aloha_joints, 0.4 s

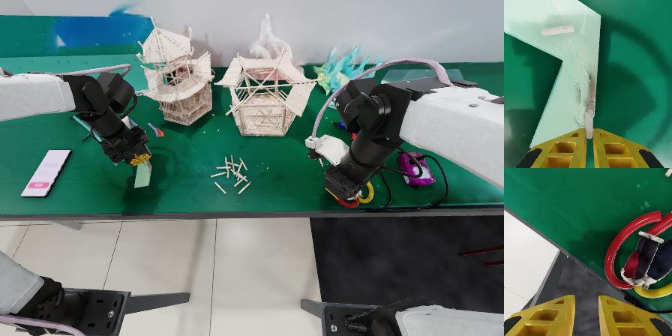R joints 12 91 65 -64 0 -31, 265 -251 101, 1 1 -100, 69 -72 0, 15. L joints -7 112 78 -54 1 -43, 362 265 45, 4 -1 -100, 60 -80 3, 3. Camera 60 -78 528, 50 5 -86, 5 -100 -3
[-0.119, 1.955, 1.359, -0.938, 0.021, -0.757, 0.03, 0.214, 1.581, 1.134, -1.118, -0.004, -0.546, 0.16]

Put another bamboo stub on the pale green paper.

[-0.104, 2.012, 1.325, -0.892, 0.010, -0.730, 0.00, 0.399, 1.727, 1.269, -1.109, -0.001, -0.224, 0.15]
